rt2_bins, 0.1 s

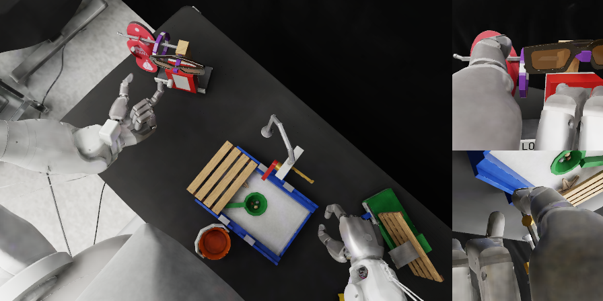R 434 -151 134, -4 41 -91, -97 -25 -7, 19, tips -40 -85 194, -36 -109 192, -19 -80 96, 0 -82 92, 20 -87 81. L 378 413 196, 84 31 44, 54 -56 -63, 68, tips -52 63 200, -51 142 200, -17 78 100, 1 80 93, 21 83 84. Camera 261 25 998, 15 14 -98, 68 -73 0

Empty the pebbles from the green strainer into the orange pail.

0 126 132 126 130 128 132 194 128 128 128 128 128 128 128 128 128 128 128 128 128 128 128 128 128 128 128 128 128 67 128 128 128 128 128 128 128 128 128 128 128 128 128 128 128
